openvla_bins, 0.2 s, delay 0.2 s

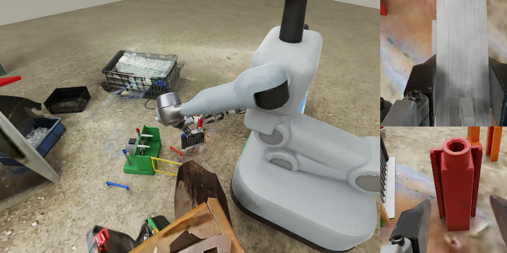R 118 -43 1440, -89 44 14, -23 -69 68, 44. L 16 53 1330, 52 43 74, 38 66 -65, 29. Camera 1090, 0 -70 -71

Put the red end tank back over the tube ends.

124 130 128 128 129 130 111 128 128 128 128 128 128 0
